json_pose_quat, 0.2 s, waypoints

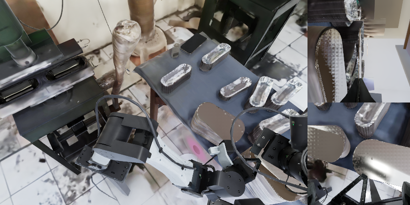R 150 -238 288, 55 -3 -83, -19 -98 -9, 97. L 150 -235 174, 75 -65 -15, 10 -11 99, 0. Camera -120 1 790, 49 19 -85, 36 -93 0
{"right": {"position": [0.150, -0.238, 0.288], "rotation": [0.015, -0.952, 0.106, -0.288], "gripper": 0.097}, "left": {"position": [0.150, -0.235, 0.174], "rotation": [0.591, 0.692, 0.306, 0.278], "gripper": 0.000}}

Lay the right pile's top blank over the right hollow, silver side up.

{"right": {"rotation": [0.015, -0.952, 0.107, -0.288], "gripper": 0.098}, "left": {"position": [0.149, -0.235, 0.182], "rotation": [0.597, 0.688, 0.308, 0.275]}}
